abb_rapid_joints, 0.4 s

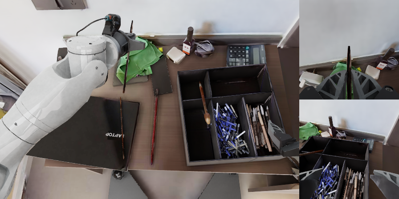R joints -119 -78 124 -134 0 49 48, 356 -295 236, 77 24 -59, 29 -96 -1, 79. L joints 41 -53 -34 -90 -84 36 38, 616 120 241, 74 -21 -64, -21 -98 7, 5. Camera 170 -3 843, 37 8 -93, 4 -100 -7
T_ROB_R: MoveAbsJ [-118.8,-78.3,123.6,-134.3,-0.5,49.1,48.1], vmax, fine, tool0;
T_ROB_R: g_MoveTo 78.8;
T_ROB_L: MoveAbsJ [40.6,-52.5,-34.0,-90.1,-84.0,36.3,37.7], vmax, fine, tool0;
T_ROB_L: g_MoveTo 4.6;

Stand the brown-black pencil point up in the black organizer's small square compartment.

T_ROB_L: MoveAbsJ [38.6,-60.5,-33.2,-83.7,-80.1,30.7,39.0], vmax, fine, tool0;
T_ROB_L: g_MoveTo 0.0;
